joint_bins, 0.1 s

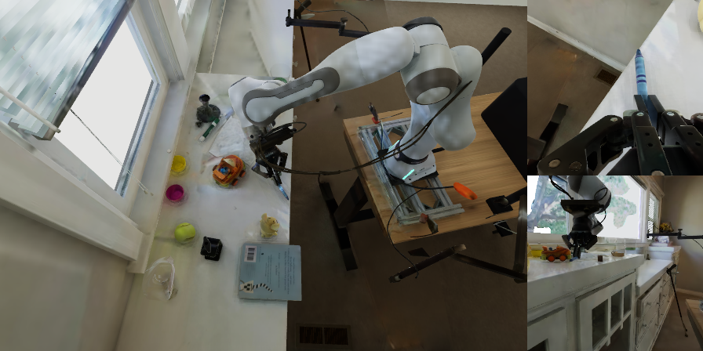R joints 7 23 -19 -102 45 94 46, 568 66 40, -22 67 -71, 95 31 -1, 9. Camera 701 471 914, -9 -44 -89, -98 20 0

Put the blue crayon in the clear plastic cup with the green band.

128 126 125 132 121 123 118 0
